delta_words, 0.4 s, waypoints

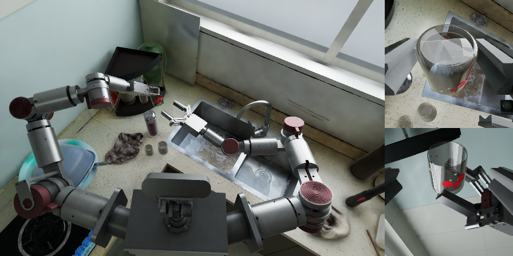R -98 888 688, -81 -13 57, -53 -25 -81, 82. L -155 853 735, 46 75 47, 89 -38 -26, 56. Camera 1200, 2 84 54, 100 -2 0

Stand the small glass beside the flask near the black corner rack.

R left 57 up 8 away 40 tipaway 2 open 1 L close 11
